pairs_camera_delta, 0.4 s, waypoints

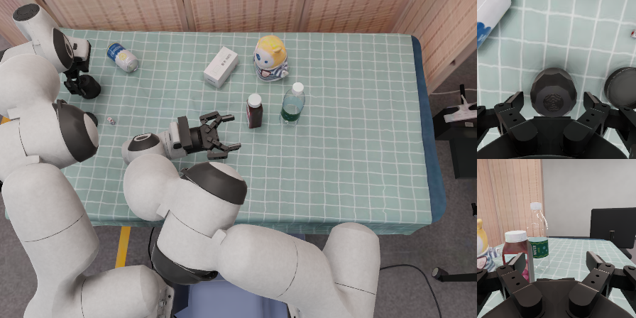R -9 -83 1016, 98 -21 5, 21 93 -31, 85. L -535 -266 1167, 2 33 94, 4 94 -33, 85. Camera 1071, -1 -32 -95

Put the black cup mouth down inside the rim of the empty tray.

R: grip=+1 | L: position x=+1 y=+4 z=+13 rotation rx=+0.0 ry=+0.1 rz=+0.0
